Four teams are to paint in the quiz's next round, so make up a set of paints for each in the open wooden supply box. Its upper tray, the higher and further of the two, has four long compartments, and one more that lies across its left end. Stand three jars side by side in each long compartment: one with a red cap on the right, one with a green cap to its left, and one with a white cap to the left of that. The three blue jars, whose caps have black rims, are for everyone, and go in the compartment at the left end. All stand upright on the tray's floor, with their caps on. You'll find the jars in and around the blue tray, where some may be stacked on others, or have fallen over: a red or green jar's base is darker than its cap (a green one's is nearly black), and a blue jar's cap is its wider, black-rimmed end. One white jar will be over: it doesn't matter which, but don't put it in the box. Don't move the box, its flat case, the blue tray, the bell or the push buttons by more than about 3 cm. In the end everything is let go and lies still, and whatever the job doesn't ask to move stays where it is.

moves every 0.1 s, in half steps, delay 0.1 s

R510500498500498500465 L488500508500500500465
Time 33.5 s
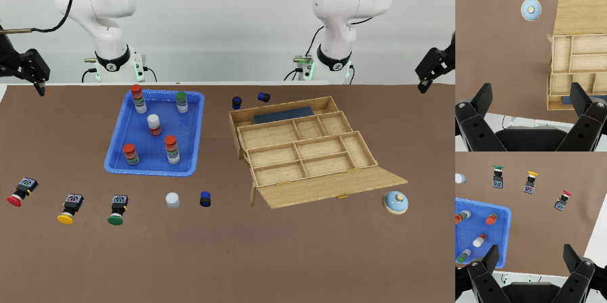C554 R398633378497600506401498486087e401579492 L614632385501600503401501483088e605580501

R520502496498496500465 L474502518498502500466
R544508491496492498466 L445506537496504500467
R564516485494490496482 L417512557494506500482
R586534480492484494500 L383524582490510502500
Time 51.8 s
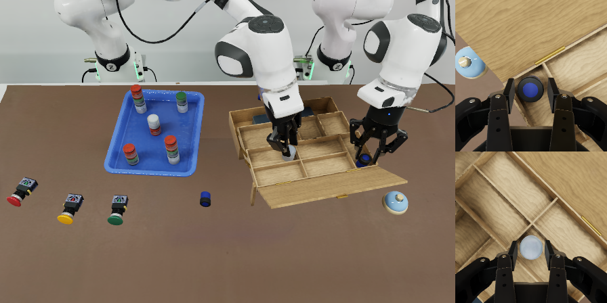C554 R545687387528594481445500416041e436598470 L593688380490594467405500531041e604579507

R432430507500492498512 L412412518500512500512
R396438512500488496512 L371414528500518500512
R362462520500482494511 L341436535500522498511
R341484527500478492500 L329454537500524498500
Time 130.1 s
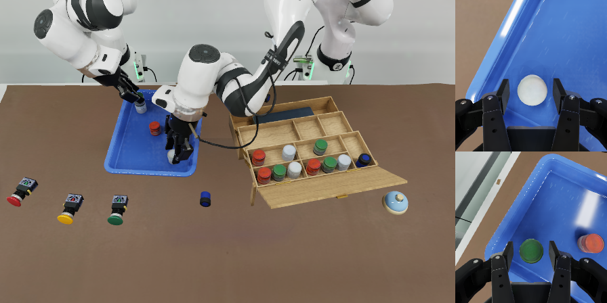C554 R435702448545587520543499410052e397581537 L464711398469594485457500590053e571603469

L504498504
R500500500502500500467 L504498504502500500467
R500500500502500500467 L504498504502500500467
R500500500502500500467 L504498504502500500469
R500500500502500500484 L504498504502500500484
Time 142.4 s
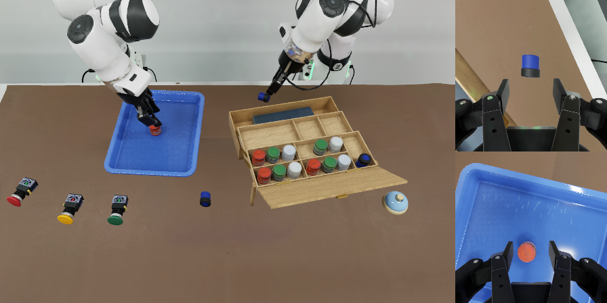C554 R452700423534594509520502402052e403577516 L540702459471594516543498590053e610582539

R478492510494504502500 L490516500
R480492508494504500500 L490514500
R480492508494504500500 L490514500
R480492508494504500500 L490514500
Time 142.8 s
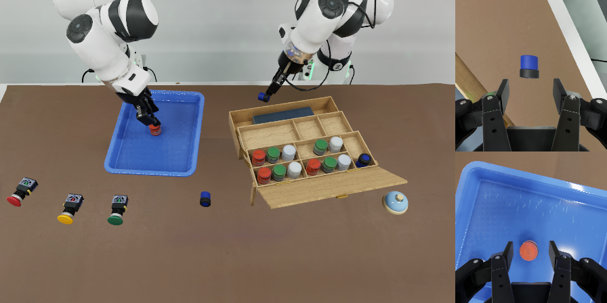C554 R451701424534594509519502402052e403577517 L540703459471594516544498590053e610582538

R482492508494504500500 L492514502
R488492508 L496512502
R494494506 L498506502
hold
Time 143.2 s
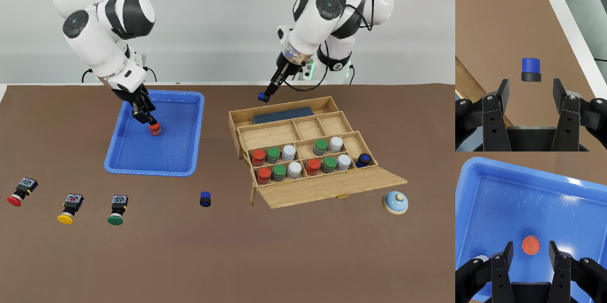C554 R449700425534594506518500402052e402578520 L539705459470594515545500589053e610582537

hold
R506502496
R506504496
R506504496
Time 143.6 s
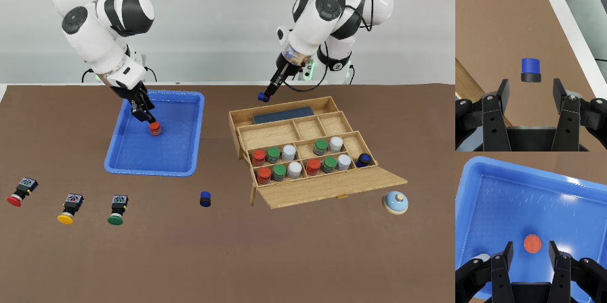C554 R448699425534594505518499402052e402578522 L539705459470594515545500589053e610581537

R506504496
R506504496
R506504496
R506504496
R506504496
R504504496
R504504496
R502502494
R502500494
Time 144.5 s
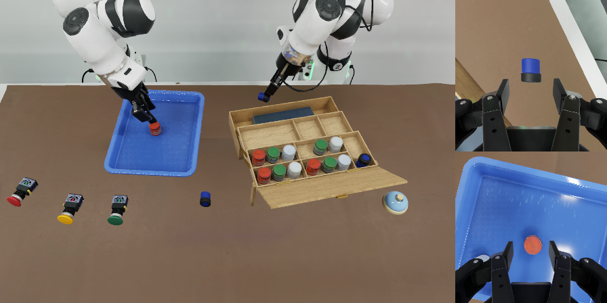C554 R449700425534594506518499402052e402578522 L539705459470594515545500589053e610581537

R502498496
hold
hold
hold
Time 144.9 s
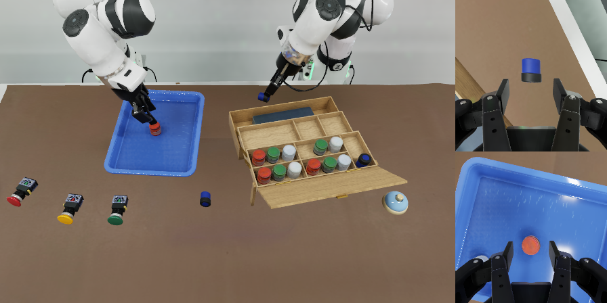C554 R449700425534594506518500402052e402578521 L539705459470594515545500589053e610581537

hold
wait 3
R498518502 L502522502
R498540502 L502542502
R498558502 L502560502
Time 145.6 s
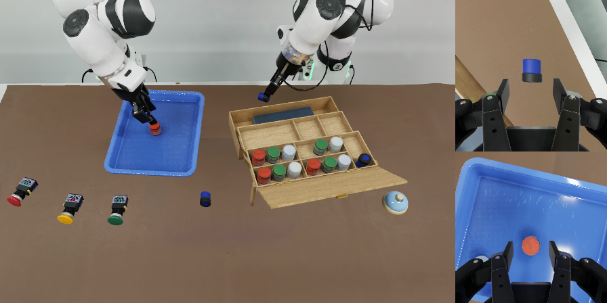C554 R449700425534594506518500402052e402578521 L538704459470594515545500589053e610582537

R496572502 L502576500
R494566504 L498572502
R494554504 L496562500
R494532502 L494544500
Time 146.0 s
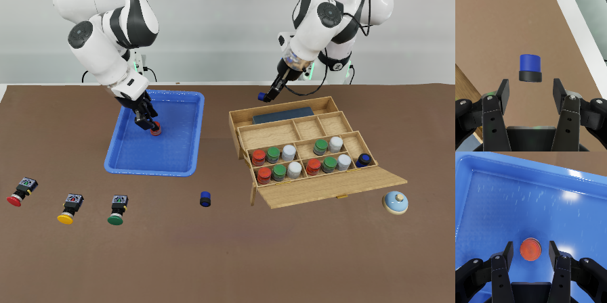C554 R449708425534594506517500401052e403577514 L540711459469594514544501590053e608580533

R496518502 L492530498
R496508502 L492520498
R496504502 L490516498
R496502502 L490514498
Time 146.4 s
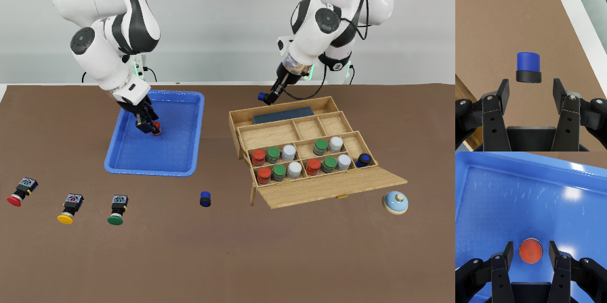C554 R449711425534594507517501401052e404577511 L540714459470594514544500590053e607580529

R496502502 L490514498
R496504502 L492514498
R496504504 L494512498
R496502504 L494506496
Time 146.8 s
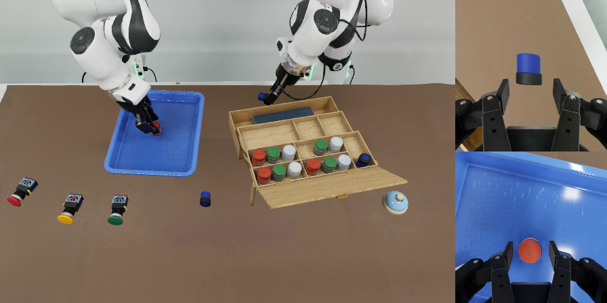C554 R449711424534594506517500402052e404577511 L539715459470594514545501590053e606579528

R498500504 L494502496
L496498498
hold
L502496500
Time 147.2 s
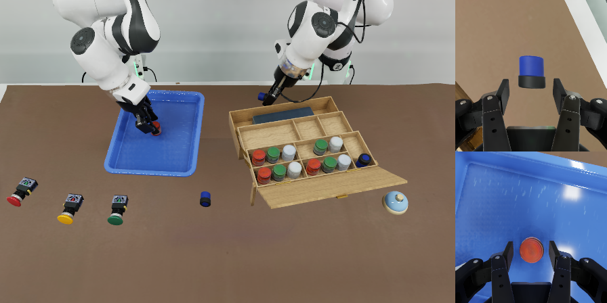C554 R449711425534594506518500402052e404577511 L538716459470594515545500589053e605579525

L504496500
L504496502
L504496502
L504496502
L504496502
L504496502
R500498500500500500467 L504496502500498500467
R500498500500500500467 L504496502500498500467
R500498500500500500467 L504496502500498500468
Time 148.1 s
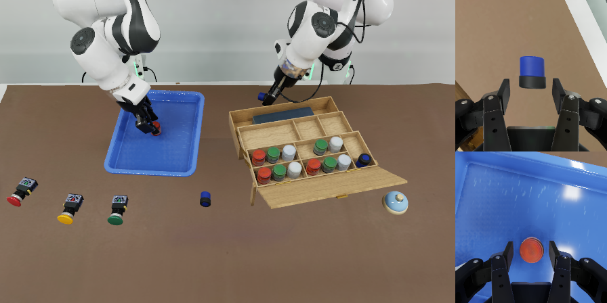C554 R449711425534594506518500402044e404577511 L538716459470594515545500589044e605579525

R500498500500500500484 L504498502500500500483
R500498502500500500488 L504498502500500500491
R500498502500500500488 L504500504500500500491
R500498502500500500488 L504500504500500500491
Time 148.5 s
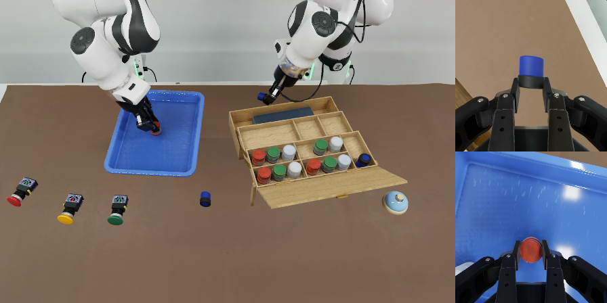C554 R449711425534594506518500402032e404577511 L538716459470594515545500589029e605579526

L504500502
hold
hold
hold
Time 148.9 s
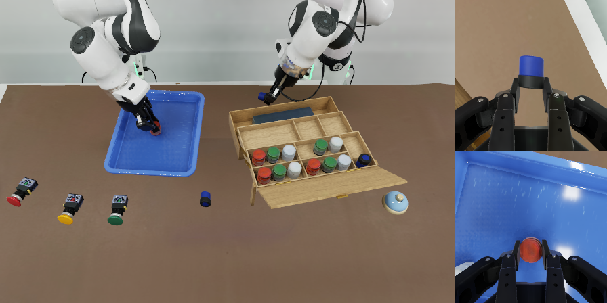C554 R449711425534594506518500402032e404577511 L539716459470594514545500589029e605579526

R498490502 L500490500
R500478502 L498482500
R506456500 L500460496
R510436496 L502442492502498498490
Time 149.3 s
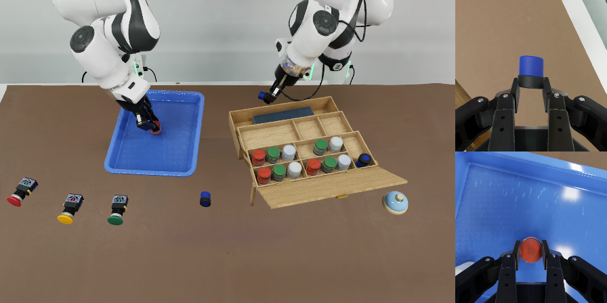C554 R449710425535594506518499402032e403577513 L539715460470594515545500589029e606580528

R534418487 L510420472510470500490
R554408475 L517406454516442500490
R579414465502504506490 L525402434524416502490
R595426462502506506490 L529406425530402503490
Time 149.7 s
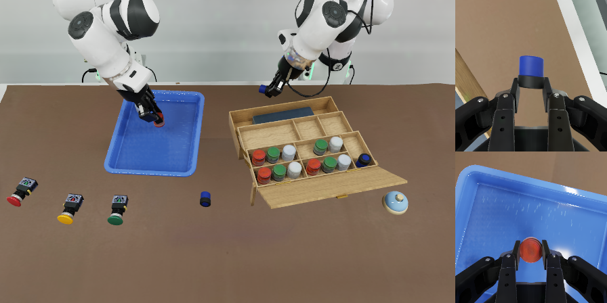C554 R454699424537593505518498402032e402577519 L539705457464592516530495595029e609581535

R605442458504506506490 L531412419538390507490
R609452456504506506490 L528418414544382509490
R613464450506504506490 L526422410552376515490
R617474444508506506490 L526426408556370517490
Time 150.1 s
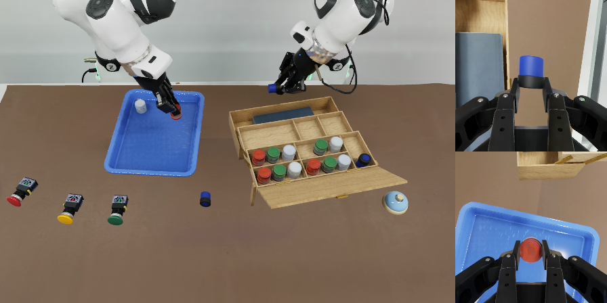C554 R469687421537593502515496401032e403578520 L543691447453588509476477594029e609583542

R621484438508506506490 L528430404562366523490
R625490434508506506490 L532432403566364525490
R627494432508506506490 L538436403569362531490
R631496432508506504490 L544440403571362535490
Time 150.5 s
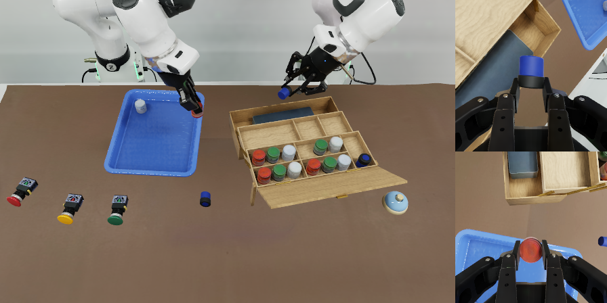C554 R485680416536593501513496401032e407577512 L547681434439579497429448548029e606584544

R633498432508506504490 L550446401573362541490
R633500430508508502490 L556450399573364545490e464500497
R635502430506508502490 L566460397573366549490e466498491
R635504430506508502490 L574468397573368553490
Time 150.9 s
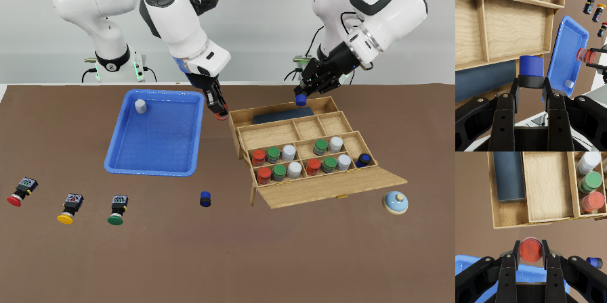C554 R503677411535594501511497401032e412579501 L553672421430568479437427473029e603584545

R637508430506508502490 L580482401573374557490
R639510428506508502490 L584496407571378559490
R639514428506508502490 L590514414567386563490
R639518428508508502490 L595526418565390565490
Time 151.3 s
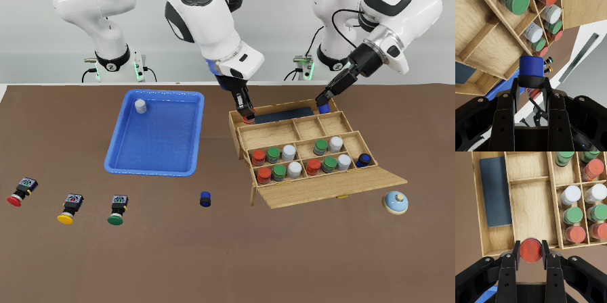C554 R520674405535594500509497400032e418583489 L564665407430555456495434425029e600584545

R639524428508508502490 L599542424561398567490
R639528426506508502490 L603552424557406569490
R631534426506508502490 L599562430549418563490
R621540426506508502490 L595566434543428557490
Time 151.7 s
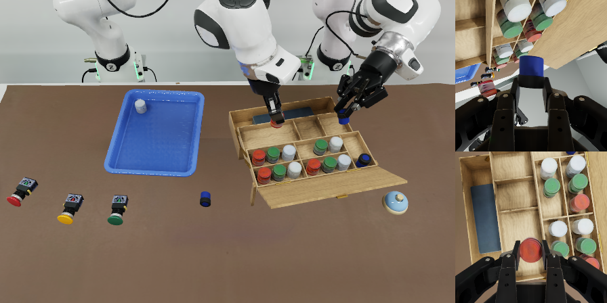C554 R539672400535594500507498400032e427590477 L576666398438545435554465424029e599583542

R603544430504508502490 L581566441537444547490
R587546434504508504490 L567562445531456537490
R563544443504508504490 L551550453524468524490
R545542451502508504490 L541540457518476516490
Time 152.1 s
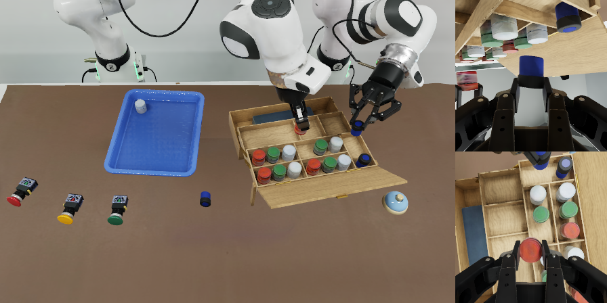C554 R553673396536593501506499400032e435599468 L586671393446540426579491439029e600581535

R527540456502508504490 L529534465514484508490
R515538462502506504490 L523530470512490504490
R507536466502506504490 L518528476512492500490
R505536468500506504490 L518526478512494500490
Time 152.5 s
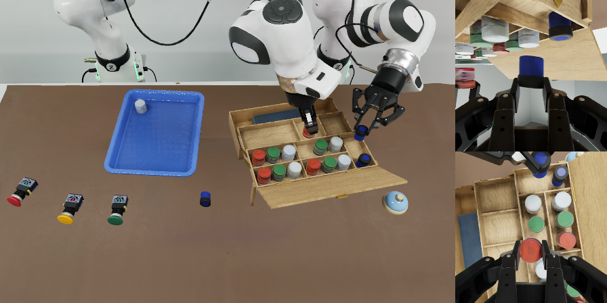C554 R557673394536593502506500400032e439603466 L588673391448539424582497443029e601580531

R503538470500506504490 L516526478510494500490
R503540470500506506490 L516526478510494498490
R504538474502506504490 L514526480510496498490
R506530480 L508524484508498498490
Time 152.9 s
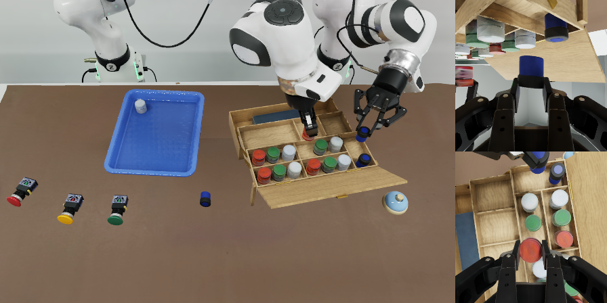C554 R557675392535594501505499400032e440605465 L590673389450540423583499445029e601580530

R506520488 L502520492
R504508496 L500512498
L498504502
R500492506 L498496506
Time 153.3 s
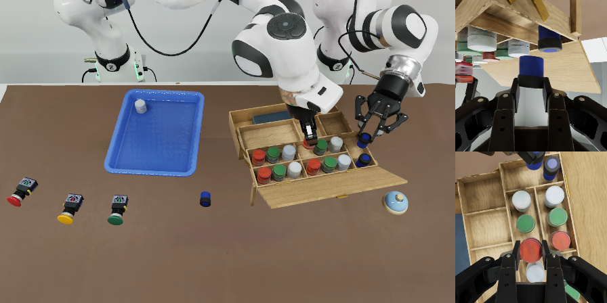C554 R558679389534594501503500400032e441608462 L591677387451542424584500446029e602579525

R498492506 L498494508
R496496506 L498494508
R494498504 L498494508
R494500504 L500494508
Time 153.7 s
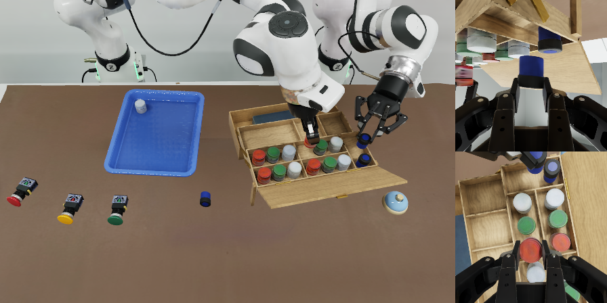C554 R558678389534594501503500400032e442608462 L591677387451543424584500446029e601579525

R494500504 L500494508
R494500504 L500494508
R494500504 L500494508
R494500504 L500498508
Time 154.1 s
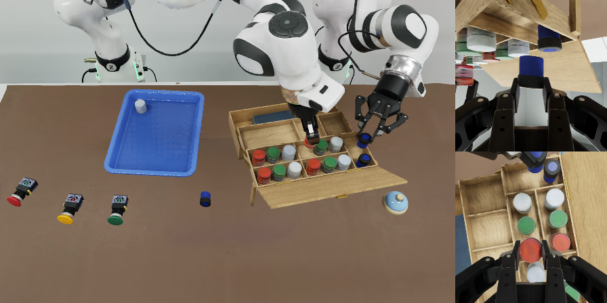C554 R558678389534594501503500400032e442608462 L591676387451543424584500445029e601579525

R494500504 L498500508
R494500504 L498504506
R494500504 L498502504
R494500502
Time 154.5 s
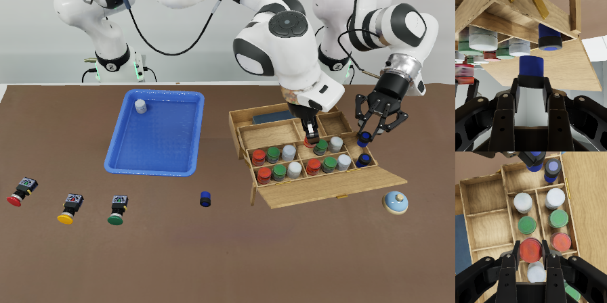C554 R558678390534594501503500400032e442608462 L591676388451543424584499445029e601579526

R496500500
R496500498
hold
hold
